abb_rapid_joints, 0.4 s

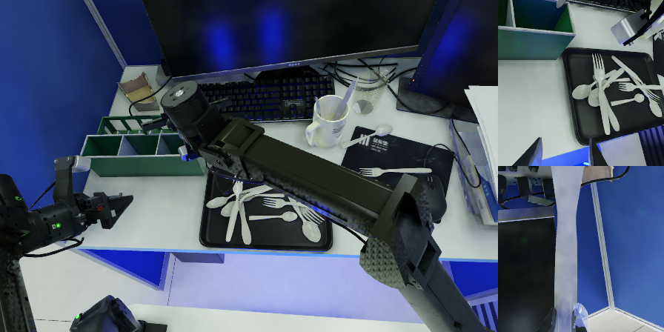R joints 57 134 124 -11 23 -163, 422 222 240, 78 52 -36, -50 85 16, 9. L joints 39 50 50 -70 50 30, 212 299 206, 62 -47 -63, -18 -87 47, 31. Camera -2 3 723, 49 11 -87, 7 -99 -9
T_ROB_R: MoveAbsJ [57.4,133.6,124.3,-11.0,23.1,-163.1], vmax, fine, tool0;
T_ROB_R: g_MoveTo 9.3;
T_ROB_L: MoveAbsJ [39.4,49.6,49.8,-69.9,50.3,29.8], vmax, fine, tool0;
T_ROB_L: g_MoveTo 30.5;

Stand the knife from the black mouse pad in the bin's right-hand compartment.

T_ROB_R: MoveAbsJ [56.8,133.9,111.9,3.3,21.5,-163.7], vmax, fine, tool0;
T_ROB_R: g_MoveTo 0.0;
T_ROB_L: g_MoveTo 29.9;
